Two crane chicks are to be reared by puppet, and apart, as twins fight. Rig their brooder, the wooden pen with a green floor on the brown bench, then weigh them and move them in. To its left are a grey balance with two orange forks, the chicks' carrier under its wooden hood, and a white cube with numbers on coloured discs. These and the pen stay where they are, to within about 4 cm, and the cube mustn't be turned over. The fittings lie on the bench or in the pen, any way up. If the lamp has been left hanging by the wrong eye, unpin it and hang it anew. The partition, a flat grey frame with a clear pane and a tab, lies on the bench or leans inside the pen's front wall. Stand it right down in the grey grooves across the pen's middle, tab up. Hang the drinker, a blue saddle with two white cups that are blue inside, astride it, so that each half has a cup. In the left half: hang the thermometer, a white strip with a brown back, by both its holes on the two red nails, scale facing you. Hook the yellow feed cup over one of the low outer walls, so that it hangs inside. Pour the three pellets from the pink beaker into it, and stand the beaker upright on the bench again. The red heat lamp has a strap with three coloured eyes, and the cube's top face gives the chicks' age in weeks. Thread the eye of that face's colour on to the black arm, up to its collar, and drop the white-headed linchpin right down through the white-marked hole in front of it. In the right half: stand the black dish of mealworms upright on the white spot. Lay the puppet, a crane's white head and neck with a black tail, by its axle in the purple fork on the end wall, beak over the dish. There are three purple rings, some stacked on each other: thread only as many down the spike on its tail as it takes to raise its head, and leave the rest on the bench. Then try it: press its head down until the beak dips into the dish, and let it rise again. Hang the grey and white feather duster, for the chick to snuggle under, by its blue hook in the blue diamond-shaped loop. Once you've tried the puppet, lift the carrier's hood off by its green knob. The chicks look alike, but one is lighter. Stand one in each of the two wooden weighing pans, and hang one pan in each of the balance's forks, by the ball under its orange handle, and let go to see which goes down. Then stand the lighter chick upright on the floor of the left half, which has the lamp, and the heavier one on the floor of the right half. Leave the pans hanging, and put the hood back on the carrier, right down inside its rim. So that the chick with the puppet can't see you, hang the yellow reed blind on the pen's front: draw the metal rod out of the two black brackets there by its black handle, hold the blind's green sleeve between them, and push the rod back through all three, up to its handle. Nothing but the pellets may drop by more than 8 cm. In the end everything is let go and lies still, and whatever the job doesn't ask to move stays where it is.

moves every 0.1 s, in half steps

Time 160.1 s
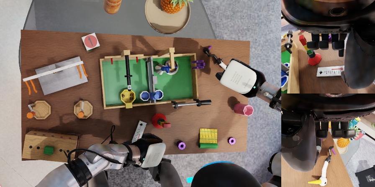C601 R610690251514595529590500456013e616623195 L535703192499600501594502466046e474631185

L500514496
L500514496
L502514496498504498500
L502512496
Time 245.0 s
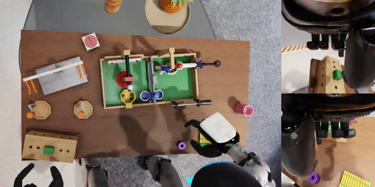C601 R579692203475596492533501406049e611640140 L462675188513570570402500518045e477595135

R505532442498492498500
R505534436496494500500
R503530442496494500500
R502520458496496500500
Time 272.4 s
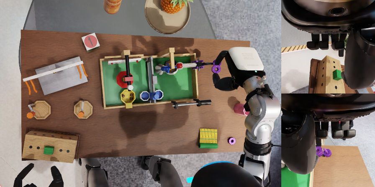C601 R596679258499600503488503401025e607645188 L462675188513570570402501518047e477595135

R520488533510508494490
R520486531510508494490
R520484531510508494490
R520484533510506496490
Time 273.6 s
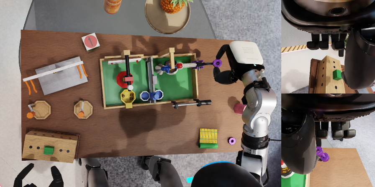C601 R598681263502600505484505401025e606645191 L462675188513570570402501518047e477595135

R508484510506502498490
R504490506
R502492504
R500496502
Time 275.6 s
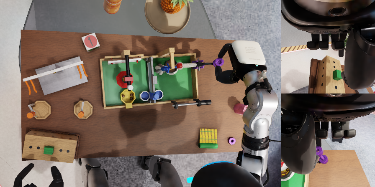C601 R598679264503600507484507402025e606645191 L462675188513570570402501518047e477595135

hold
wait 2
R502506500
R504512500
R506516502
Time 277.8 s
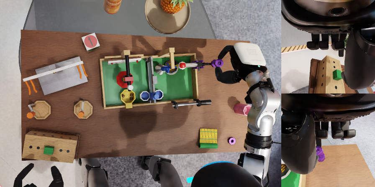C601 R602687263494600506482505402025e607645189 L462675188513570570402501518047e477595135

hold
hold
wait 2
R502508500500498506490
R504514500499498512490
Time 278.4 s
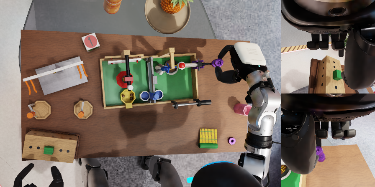C601 R602687264493600506483505402025e607645189 L462675188513570570402501518048e477595135

R506520500499500516490
R506522500499502516490
R504514500499502512490
R504514500499500514490
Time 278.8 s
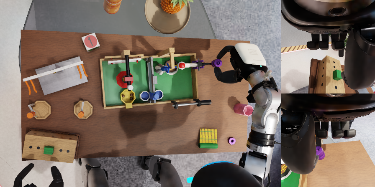C601 R603690264485599505482503402025e608644189 L462675188513570570402501518048e477595135

R504514500499500516490
R504516500499500518490
R502516500499502518490
R500510498499502512490
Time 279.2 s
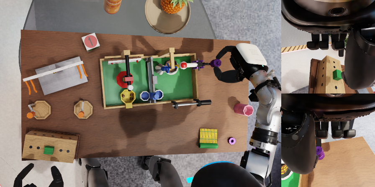C601 R604693264476597505482500402025e608643190 L462675188513570570402501518048e477595135

R500506498498500508490
hold
hold
hold
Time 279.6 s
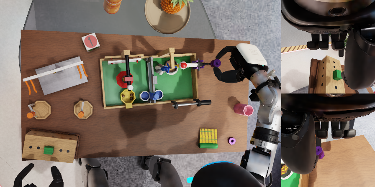C601 R604693264474596504482500402025e608643191 L462675188513570570402501518048e477595135

hold
hold
hold
hold
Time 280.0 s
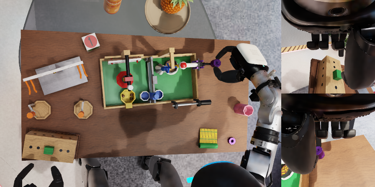C601 R604693264473596505482500402025e608643191 L462675188513570570402501518048e477595135

R498500500500500498526
R498500500500500498526
R500500500500500500514
R498502498500500500506
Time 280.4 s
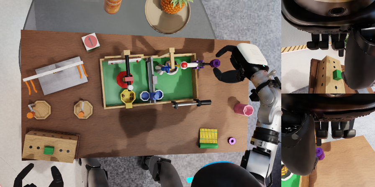C601 R604693264474596505481500402037e608643191 L462675188513570570402501518048e477595135

R498504498500500500505
R498500500500500500505
R498498502500500500505
R498500500500500500505
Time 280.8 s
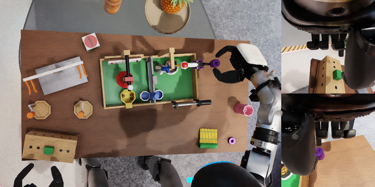C601 R604693264474596505481500402037e608643191 L462675188513570570402501518048e477595135

hold
R490482502
R480466505
R474454505
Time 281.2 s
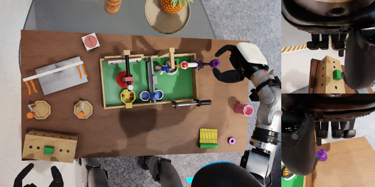C601 R601690264474596504482499402038e608643191 L462675188513570570402501518048e477595135

R474452507
R484466507
R494484504
R500496500
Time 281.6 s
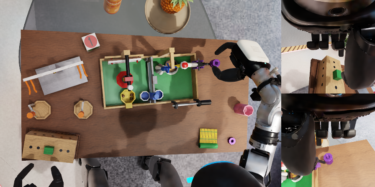C601 R599685265473596505482500402038e607643191 L462675188513570570402501518048e477595135

hold
hold
hold
hold
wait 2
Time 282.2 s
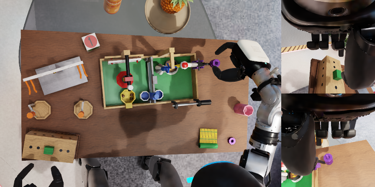C601 R599684265473596505481500402038e607643191 L462675188513570570402501518048e477595135

R476496497498502494487
R452494494495504486487
R433492491495508480477
R431492489495508476481
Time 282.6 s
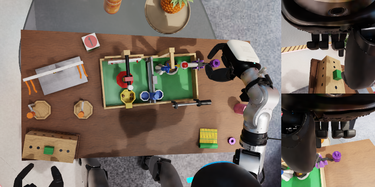C601 R589684264480598502479498402014e603646192 L462675188513570570402501518048e477595135

R435490491495508478486
R448490495497508478493
R460496492497508480500
R472498493497504484500
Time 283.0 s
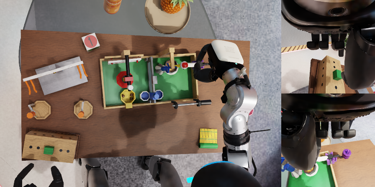C601 R579682263490599500475498403000e596648196 L462675188513570570402501518048e477595135

R478498495497504486500
R480498497497502488500
R480500499499502490500
R484500499499502490500
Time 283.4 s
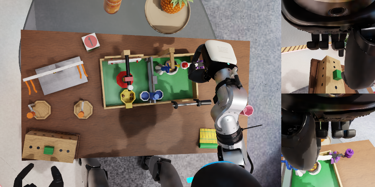C601 R575681262494600499474498404000e593648198 L462675188513570570402501518048e477595135

R486502499499502490500
R488502499498502490500
R488502499498502490500
R490502499500502492500
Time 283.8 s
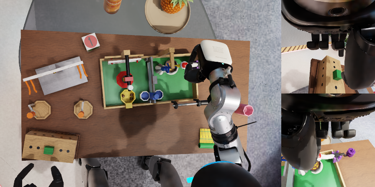C601 R572681262497600498472497404000e590647199 L462675188513570570402501518048e477595135

R496502498500500492500
hold
hold
hold
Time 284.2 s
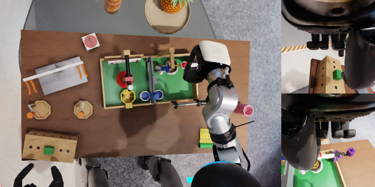C601 R572681261498600498472498404000e589647199 L462675188513570570402501518048e477595135

hold
hold
hold
hold
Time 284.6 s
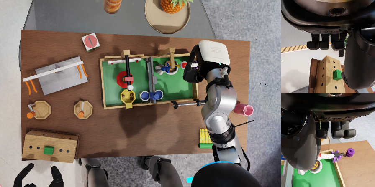C601 R572681261500600498472498404000e589647199 L462675188513570570402501518048e477595135

hold
hold
R500514500
R498528500
R498536500
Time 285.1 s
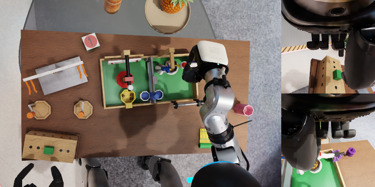C601 R572683262501600498473499404000e589648198 L462675188513570570402501518048e477595135

R496538500
R494536498
R492532498
R496522498
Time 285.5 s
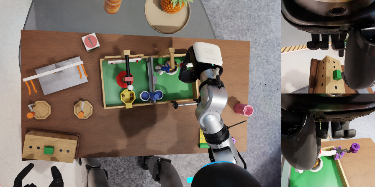C601 R571689262501600499473499404000e588650197 L462675188513570570402501518048e477595135

R496520498
R498520498
R498522498
R498520496
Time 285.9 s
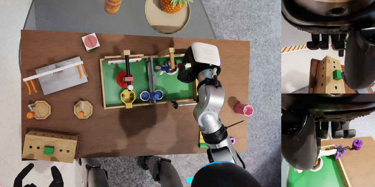C601 R571691262501600499472499404000e587651196 L462675188513570570402501518048e477595135

R496522496
R496520496
R498516498
R498508498
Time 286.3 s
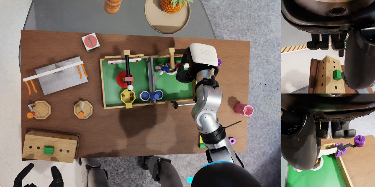C601 R571694262501600499473499404000e587651196 L462675188513570570402501518048e477595135

R498506498
R498506496
R498506496
R500506496
R500506496
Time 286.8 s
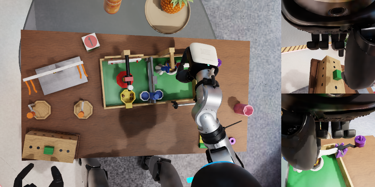C601 R571694262500600499473499404000e586651196 L462675188513570570402501518048e477595135

R498506494
R500506494
R500506494
R500504494
R500504494
R500504496
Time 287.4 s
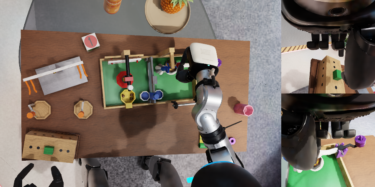C601 R571694262500600500472500404000e587651195 L462675188513570570402501518048e477595135

R500504496
R500504496
R500504496
R500504496
R500504496
R500504496
R500504496
R500504496
R500504496
R500504496
R500506496
R500510496
R500510498
R500508496
R500510496
R502508496
R500508496
R500508496
R502508496
R502508496
R500508496
R500508496
R502508496
R500508496
R500508496
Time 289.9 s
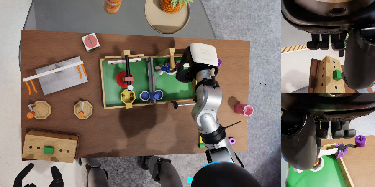C601 R571694262500600500472500404000e587651195 L462675188513570570402501518048e477596135

R502498496 L500528506500500500491
R502488496 L501556512500498500491
R502480496 L503568518
R502470502 L503564518494500500500
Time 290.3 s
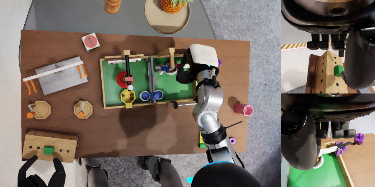C601 R571693260499600496472495404000e587651196 L463683192513569571401501517045e476604134

R504460508 L502538508494500500500
R509450516508500496500 L498518498
R509434522512500495500 L500504494
R507424522512500497500 L500502498
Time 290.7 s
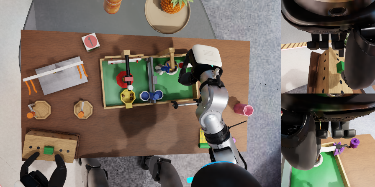C601 R571688259499600493473493404000e588649197 L463686193513570570401501517045e476608135

R505416520512500497500
R505414520512500497500
R531436510518492497500
R558460501526482499500
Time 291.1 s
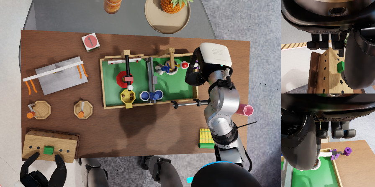C601 R575680258502600496475496403000e592647198 L463686192513570570401501517045e476608135

R570470496532474502500
R566462501538470504500
R539456512532478506500
R541452516534480506500
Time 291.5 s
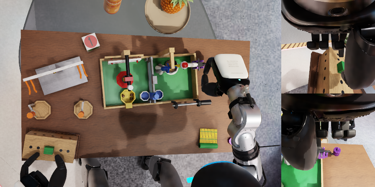C601 R586681254500600507490507401000e606648184 L463686192513570570401501517045e476608135

R557458511536478504500
R553462509530484502500
R549450516534482504500e543468448
R559452515536478504500
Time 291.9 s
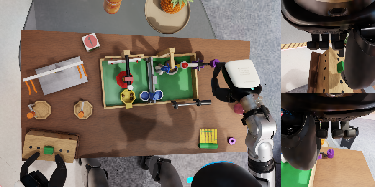C601 R596681251498598518503518402000e614645174 L463686192513570570401501517045e476608135

R555460509528484503500
R545452518530486506500
R547454518530488504500
R551462509526488503500
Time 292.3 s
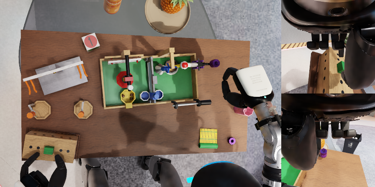C601 R604680249494596527513527405000e618641166 L463686192513570570401501517045e476608135

R543460514524490503500
R531460516520494501500
R527464515518496501500
R525464515518496503500
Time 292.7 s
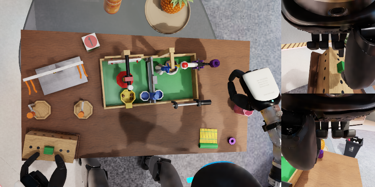C601 R608679248492595531518532407000e619639165 L463686192513570570401501517044e476608135

R527466515518496503500
R527466515518496501500
R527466513516496501500
R529466513516498501500
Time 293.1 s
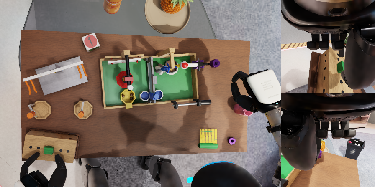C601 R611679247490593534521536409000e620637164 L463686192513570570401501517044e476608135

R523466515514500501500
R517466517514502501500
R513466517512502499500
R511466519512502501500
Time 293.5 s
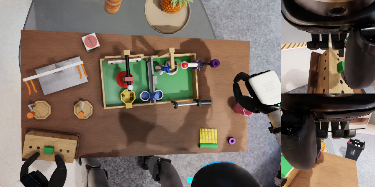C601 R612679247490593535522537410000e621636165 L463686192513570570401501517044e476608135

R511468519512502501500
R511468517512502501500
R507474514510502501500
R504482510506502502500
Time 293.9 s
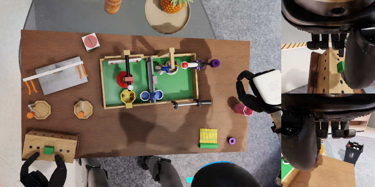C601 R613676249490591539522541411000e621636165 L463686192513570570401501517044e476608135

R500490506
R500494504
hold
hold
